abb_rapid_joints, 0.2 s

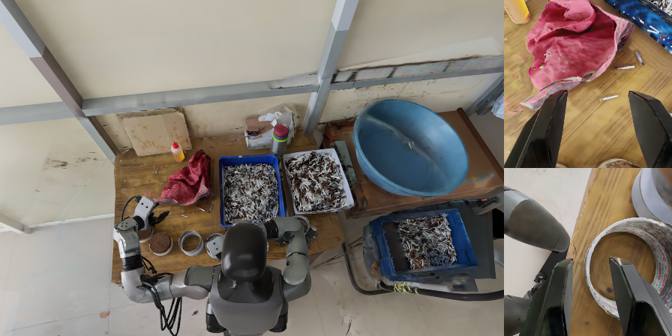R joints -85 -14 62 -25 32 71 47, 125 106 62, -27 45 -85, 85 52 1, 25. L joints 11 73 50 -1 -39 42 -67, 250 325 143, 68 -45 -57, -54 -84 1, 47. Camera -121 1 1166, 48 1 -88, 5 -100 2
T_ROB_R: MoveAbsJ [-85.2,-13.8,62.0,-25.3,32.0,71.0,46.5], vmax, fine, tool0;
T_ROB_R: g_MoveTo 25.3;
T_ROB_L: MoveAbsJ [10.6,72.7,49.7,-1.5,-38.9,42.4,-67.4], vmax, fine, tool0;
T_ROB_L: g_MoveTo 46.9;

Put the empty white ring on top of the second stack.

T_ROB_R: MoveAbsJ [-80.8,-19.3,49.3,-33.9,37.5,80.1,45.2], vmax, fine, tool0;
T_ROB_R: g_MoveTo 25.8;
T_ROB_L: g_MoveTo 47.3;
